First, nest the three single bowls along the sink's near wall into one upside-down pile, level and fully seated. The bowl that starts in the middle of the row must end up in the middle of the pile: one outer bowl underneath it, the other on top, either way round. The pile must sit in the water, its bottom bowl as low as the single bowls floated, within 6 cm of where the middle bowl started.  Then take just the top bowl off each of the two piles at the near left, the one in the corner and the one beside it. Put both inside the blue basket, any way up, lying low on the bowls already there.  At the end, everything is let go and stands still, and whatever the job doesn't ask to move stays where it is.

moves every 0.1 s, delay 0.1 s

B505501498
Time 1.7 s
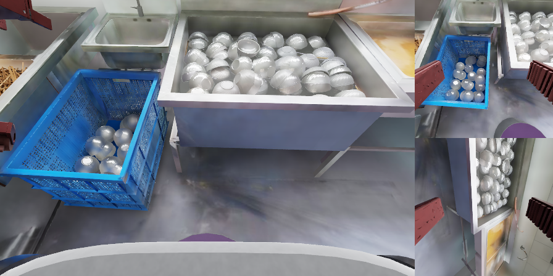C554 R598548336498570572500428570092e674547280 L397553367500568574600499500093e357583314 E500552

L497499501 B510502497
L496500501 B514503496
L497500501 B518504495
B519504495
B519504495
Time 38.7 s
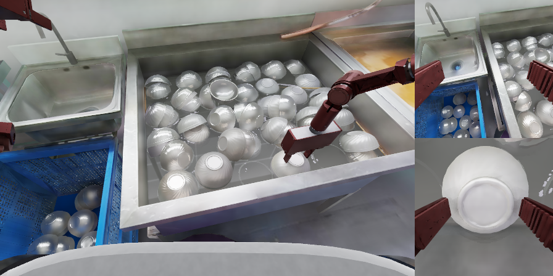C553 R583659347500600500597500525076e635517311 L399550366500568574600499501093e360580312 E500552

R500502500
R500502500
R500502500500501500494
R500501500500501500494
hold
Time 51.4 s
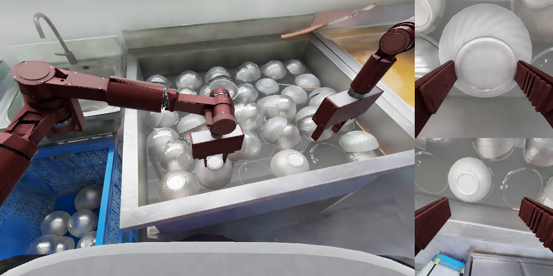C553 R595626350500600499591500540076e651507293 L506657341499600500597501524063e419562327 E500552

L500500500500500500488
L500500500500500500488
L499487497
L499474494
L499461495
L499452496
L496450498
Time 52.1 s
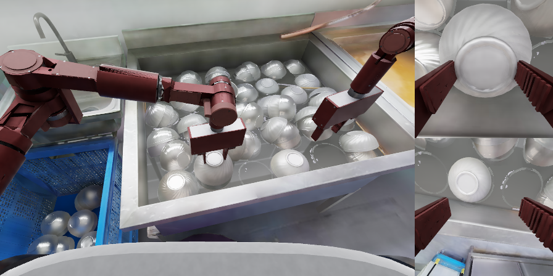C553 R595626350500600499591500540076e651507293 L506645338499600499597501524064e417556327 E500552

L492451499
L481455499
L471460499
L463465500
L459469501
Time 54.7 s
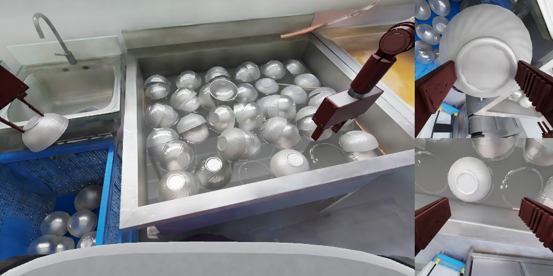C553 R595626350500600499591500541076e651507293 L354620351534594499555481581064e322575267 E500552

L419499451498488503490e485491448
L442497461499491503490e491492461
L467497477499495502490e495494478
L488499491e499497493
L498500499
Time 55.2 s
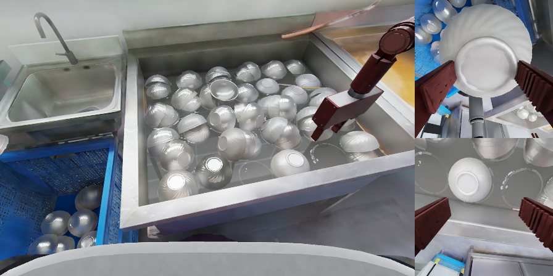C553 R595626350500600499591500540076e651507293 L321619331529596501542486590064e315572245 E500552

hold
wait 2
L500504501e500501500
L498516505500499502490e501503501
L496533508499498504490e501506503
L493549510498497506490e502510504
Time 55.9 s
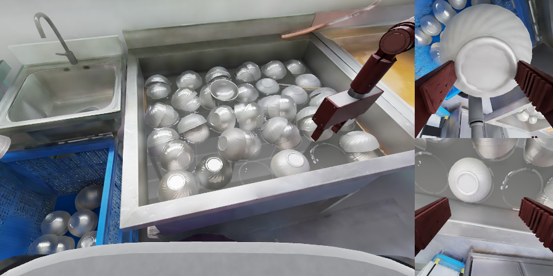C553 R595626350500600499591500540076e651507293 L320624333528596502541486590064e315573245 E500552

L492564509498497507490e503514504
L492578505498498508490e504518502
L490589498497499510490e505521500
L491599489497500510490e506524497
L493603480498502510490e507526492
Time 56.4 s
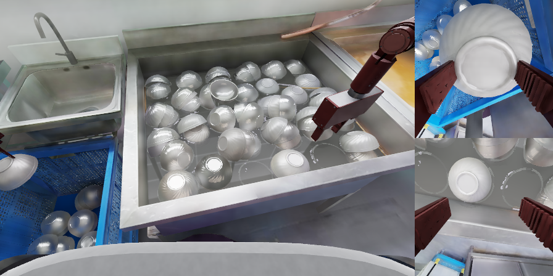C553 R595626350500600499591500540076e651507293 L316663336512599500539495592064e317582245 E500552

L497607467498504509490e508527487
L502606456499506508490e509528482
L507601446499507507490e510527477
L512596434498509505490e510525473
L518586427499510502490e510521470
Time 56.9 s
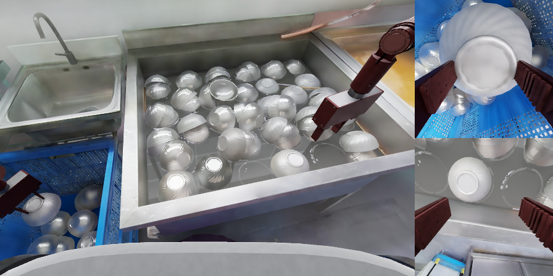C553 R595626350500600499591500540076e651507293 L316718315497600499548503588064e322596236 E500552

L522575425500509500490e510517468
L526565421499508499490e510514468
L528552424499508498490e510511469
L526539432499507497490e508507472
L523529441499505497490e507504476
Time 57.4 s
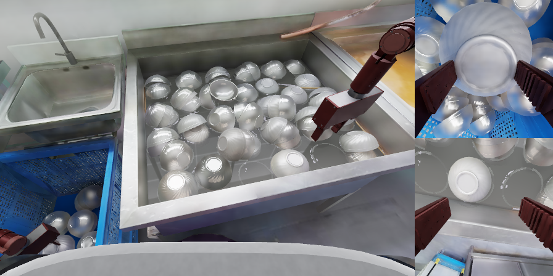C553 R595626350500600499591500541076e651507293 L329752277497600500562502579064e327604221 E500552

L518520455499504497490e505502482
L511511474499503498490e503501490
L504504490e501500496
hold
hold
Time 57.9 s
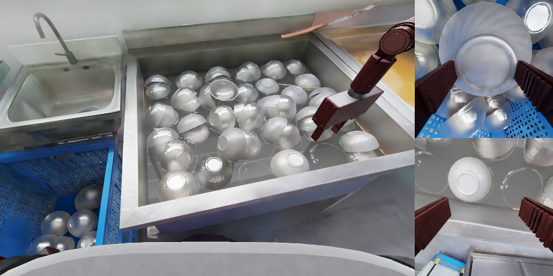C553 R595626350500600499591500541076e651507293 L335760261501600498565501576064e330606214 E500552

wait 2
L497510498e504507501
L492531494e514523506
L490544493e522533512
L494535496e519528511
L499515500e509512505
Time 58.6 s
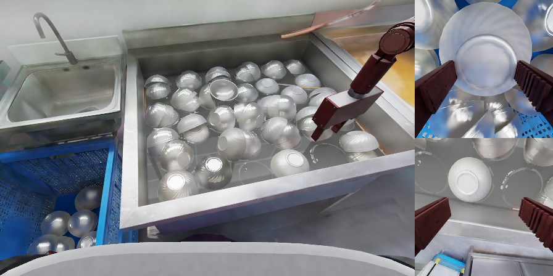C553 R595626350500600499591500541076e651507293 L332772259500600498566501575064e335614217 E500552

L501503501
hold
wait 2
L500501500
L500502500
L500502500
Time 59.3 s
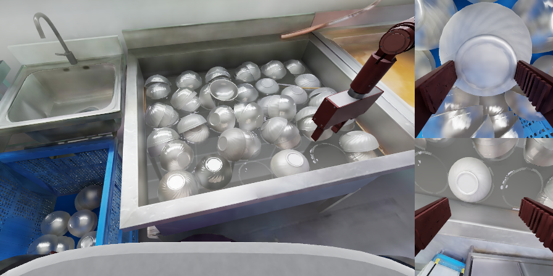C553 R595626350500600499591500541076e651507293 L331775259501600499566501575063e337617218 E500552

L500502500
L500503500
L500503500
L500502501
L500502500
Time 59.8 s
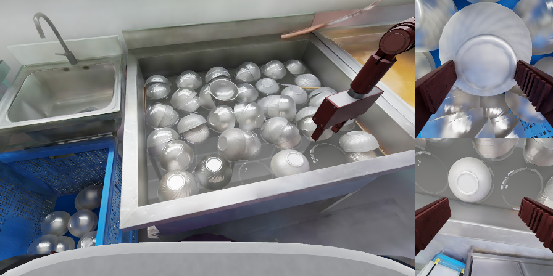C553 R595626350500600499591500541076e651507293 L331776259500600499566501575063e338618219 E500552

L500502500
L500502500
L501503500
L501503500
L500502501
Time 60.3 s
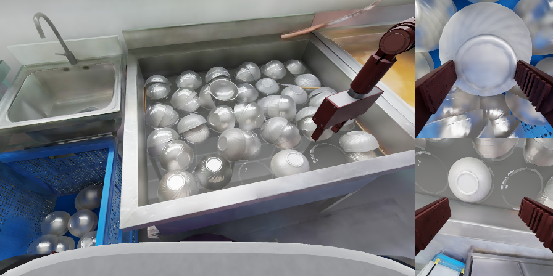C553 R595626350500600499591500541076e651507293 L331777259500600499566501575063e339619220 E500552

L500502501
L500502500
L500502500
L500503500
L500503500
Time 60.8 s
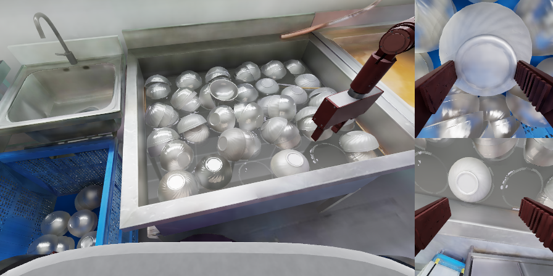C553 R595626350500600499591500541076e651507293 L331778259500600499566501575063e339620220 E500552

L501502500501499500490
L501502500
L500503499
L500502500
L500502501
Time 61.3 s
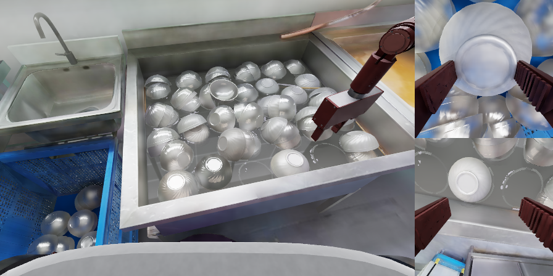C553 R595626350500600499591500541076e651507293 L331780259500600499565500576063e340621220 E500552

L500503500
L501502500
L501502501
L500503501
L500502501
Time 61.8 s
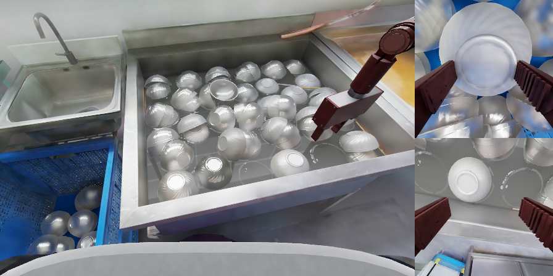C553 R595626350500600499591500541076e651507293 L331781259500600499565500576063e341622221 E500552

L500502500
L500500500
L500500500
hold
L500499500
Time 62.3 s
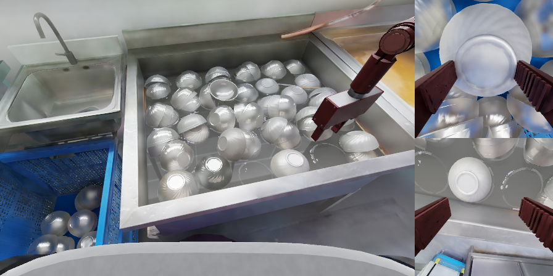C553 R595626350500600499591500541076e651507293 L331782259500600499565500576063e342623221 E500552

L500498500
hold
hold
L500500500500500500514
L500500500500500500514
L501500500500500500507
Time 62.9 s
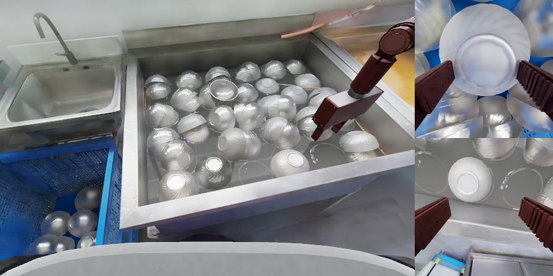C553 R595626350500600499591500541076e651507293 L331781259500600499565500576073e341622221 E500552

hold
hold
hold
L500486500
L500472500
L500459503
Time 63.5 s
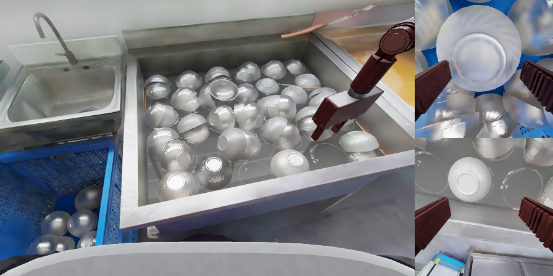C553 R595626350500600499591500541076e651507293 L333777260501600500565499576077e339619219 E500552

L499450505
L503448512500503500500
L506449516500506500500
L507451520500506500500
L507452523500505500500
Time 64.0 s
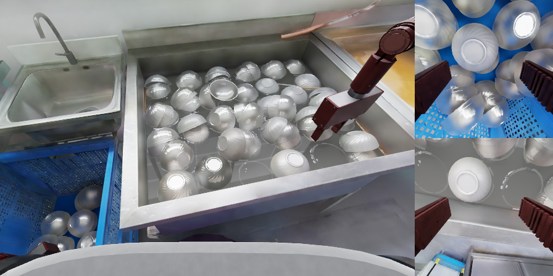C553 R595626350500600499591500541076e651507293 L335751266501600500568499573077e326600215 E500552

L508452524500505500500
L508454524500505501500
L509453525500505501500
L509453524500505500500
L509453524500505500500
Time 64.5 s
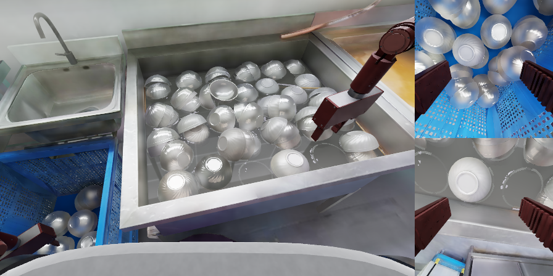C553 R595626350500600499591500541076e651507293 L339726278501600499575500566077e319585218 E500552

L507453524500505500500
L509453524500505500500
L509452525500505500500
L511453524500505500500
L512453524501505500500
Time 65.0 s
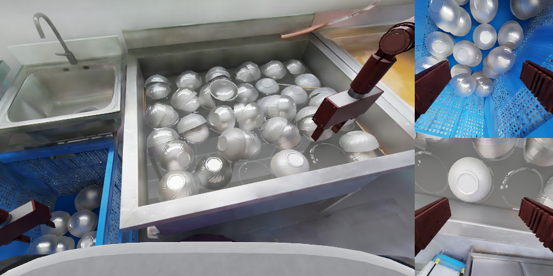C553 R595626350500600499591500541076e651507293 L345701291501600499581500559077e315574221 E500552

L515454524501505500500
L517454524500505500500
L520455523500505500500
L523456523501505500500
L525456521501505500500
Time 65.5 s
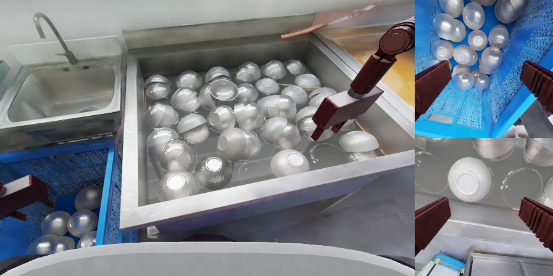C553 R595626350500600499591500541076e651507293 L353676303500600498586501551077e315576225 E500552

L527457521500505500500
L530459521500506500500e509535529
L532458522502506500500
L534460519501505500500
L536461519501505500500
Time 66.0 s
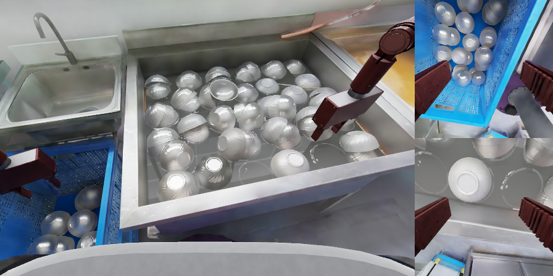C553 R595626350500600499591500541076e651507293 L369654313500600499591501542077e319590239 E500552

L538462518501506499500
L539462519501506499500
L538462518501505500500
L539463517501505500500
L539463516500506500500
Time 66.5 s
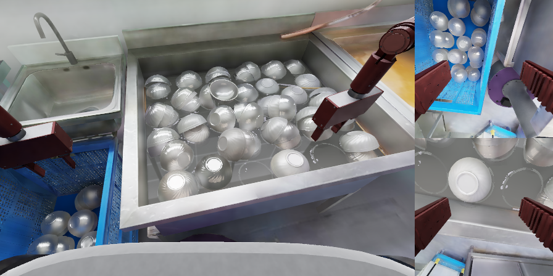C553 R595626350500600499591500541076e651507293 L388634321499600499594501533077e330598267 E500552

L538462516500506500500
L539462517501506499500
L537463516501505500500e522471546
L522478510501503500500e510476526
L505493503
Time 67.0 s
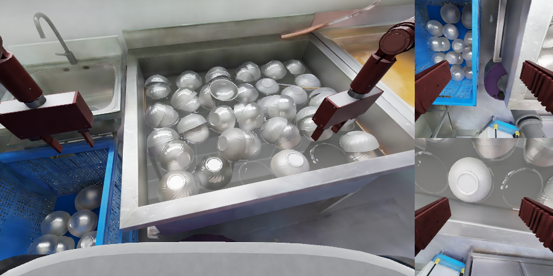C553 R595626349500600499591500540076e651507293 L408615329500600499597501524077e344592293 E500552

hold
hold
L504500501e501499502
L515502503500501499500e505496507
L530506505501503498500e509492512
L544509505501504497500e514487519
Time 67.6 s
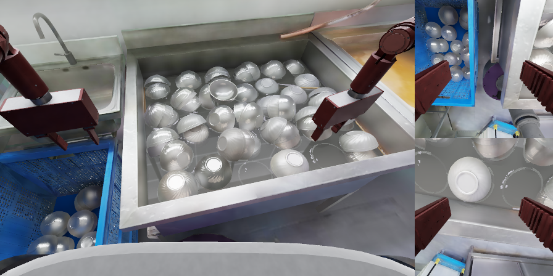C553 R595626350500600499591500541076e651507293 L412616330500600500597500523077e346589297 E500552

L555511504501504497500e518482524
L562514501501504498500e523477527
L566518498501504498500e527473529
L566522494500504497500e529470528
L563526490499503498500e532466527
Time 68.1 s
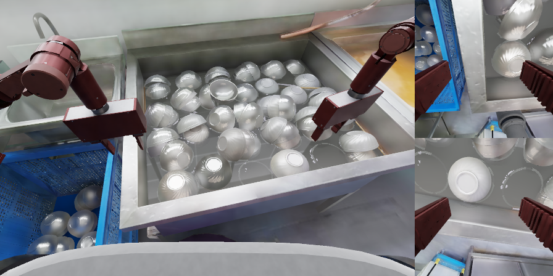C553 R595626350500600499591500541076e651507293 L444624331506600501598494517077e357578310 E500552

L555531486e535463525
L546533486500501501500e536462522
L536536487499500502500e536462518
L526536488499499503500e535463515
L516535491500497503500e533465511
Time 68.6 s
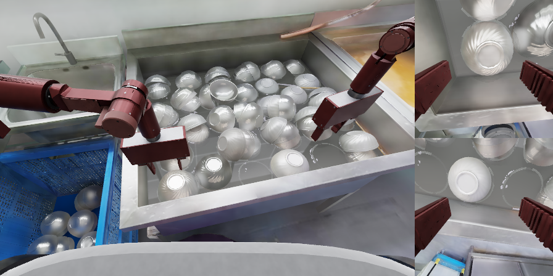C553 R595626350500600499591500541076e651507293 L469642324505600499599495516077e375559321 E500552

L508533495500497503500e530469508
L502527498500497503500e526473505
L498522501501496503500e521478503
L496516502501497502500e516484502
L497509501e509491501
